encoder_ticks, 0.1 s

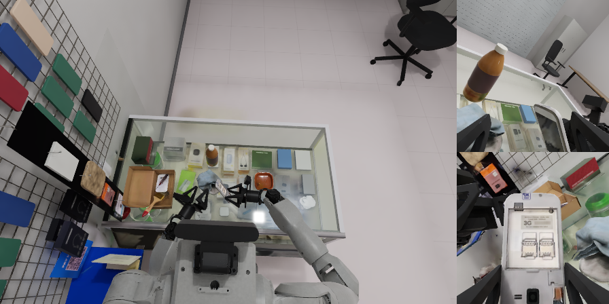R joints -4 -41 36 101 -54 -20 49, 426 -22 139, 6 99 -8, 81 -10 -58, 59. L joints -33 10 -8 -126 39 9 11, 418 103 203, 90 -44 0, -36 -73 58, 78. Camera 57 -16 1336, 44 0 -90, 5 -100 2
2000,1582,2453,3193,1429,1815,2601,59,1674,2165,1956,618,2488,2154,2171,78

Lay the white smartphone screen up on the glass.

2040,1600,2420,3204,1355,1816,2583,49,1704,2164,1957,655,2572,2181,2233,77
